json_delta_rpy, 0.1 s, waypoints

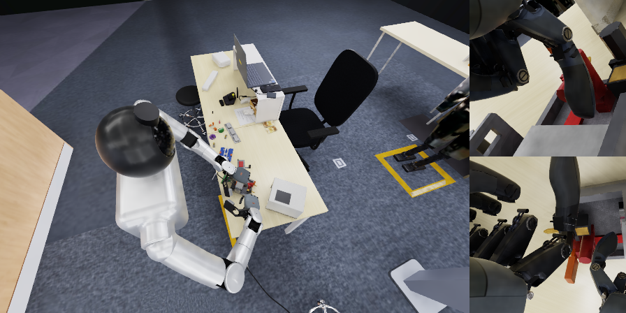R 322 -159 71, -31 13 -94, 39 92 0, 36, tips 22 90 50, 6 151 132, -22 87 78, -43 102 82, -63 120 75. L 375 -15 38, 11 10 -99, -77 64 -2, 55, tips 20 -58 58, 16 -152 141, -18 -101 59, -38 -117 63, -56 -130 67. Camera 177 -462 1081, 19 52 -83, 94 -34 0

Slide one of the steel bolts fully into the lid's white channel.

{"right": {"position": {"x": -0.4, "y": 0.7, "z": -0.1}, "rotation": {"roll": 0.2, "pitch": -0.5, "yaw": -0.3}, "grip": 0.39, "thumb": {"thumb_x": 0.0, "thumb_y": 1.2, "thumb_z": -0.8}}, "left": {"position": {"x": -0.4, "y": -0.1, "z": 19.4}, "rotation": {"roll": 0.1, "pitch": 0.0, "yaw": -0.2}, "grip": 0.61, "thumb": {"thumb_x": 0.0, "thumb_y": -0.1, "thumb_z": 0.3}, "index": {"index_x": 0.0, "index_y": 0.3, "index_z": -0.1}}}
